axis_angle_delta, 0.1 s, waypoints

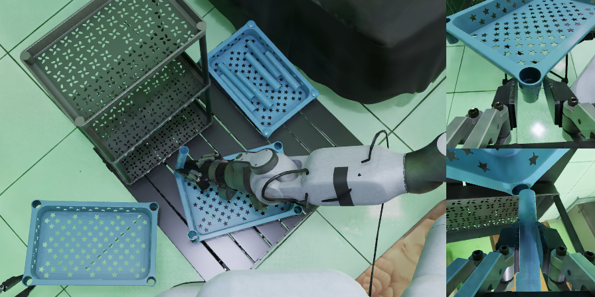R 352 146 117, 22 71 -67, -79 53 30, 18. L 94 458 191, 53 -55 -64, -71 -70 1, 24. Camera 103 47 1340, 24 0 -97, -1 -100 0

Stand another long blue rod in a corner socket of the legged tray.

right position: 0.3 0.3 -0.8; rotation: 0.37 0.74 -0.56 1.0; gripper: 0.0
left position: 0.0 0.0 0.0; rotation: -0.25 -0.88 0.41 0.1; gripper: 0.0
